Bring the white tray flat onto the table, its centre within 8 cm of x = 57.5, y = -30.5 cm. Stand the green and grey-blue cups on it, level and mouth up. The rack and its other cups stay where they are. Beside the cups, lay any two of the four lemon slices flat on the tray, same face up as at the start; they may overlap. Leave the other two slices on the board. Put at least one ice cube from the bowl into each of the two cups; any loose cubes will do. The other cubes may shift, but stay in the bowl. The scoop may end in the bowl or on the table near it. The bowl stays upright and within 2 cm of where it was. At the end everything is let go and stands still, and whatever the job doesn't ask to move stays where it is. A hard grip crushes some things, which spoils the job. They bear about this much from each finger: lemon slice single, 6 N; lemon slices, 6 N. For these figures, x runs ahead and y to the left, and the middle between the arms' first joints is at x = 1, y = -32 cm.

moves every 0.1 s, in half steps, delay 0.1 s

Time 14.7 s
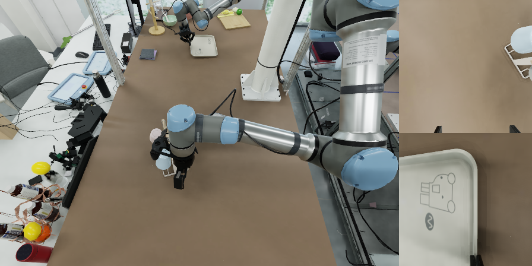C555 R488747648526597502404526492005 L492683327498599486523514596088

R500428500
R500448500
R500466500
R500482500
R500490500
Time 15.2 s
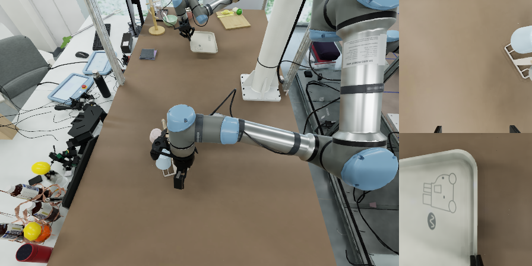C555 R488737648526597502404526492005 L492683327498599486523514596088

R500496500
hold
hold
hold
hold
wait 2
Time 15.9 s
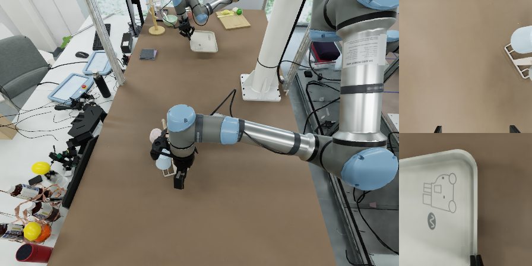C555 R488736648526597502404526492005 L492683327498599486523514596088

hold
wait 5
R498496490500506500495
R496494480500514500495
R493490450498532498495
R489486424498548498495
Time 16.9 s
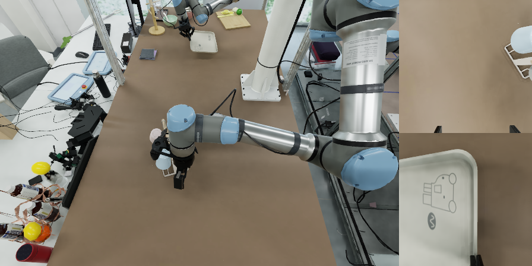C555 R488737648526597502404526495005 L492683327498599486523514596088

R486488398496564496495
R482488382496574496495
R480492370494582496495 L498500510
R480492364494584494495 L496498520500496500500
R480496362494586494495 L491498556502490502488
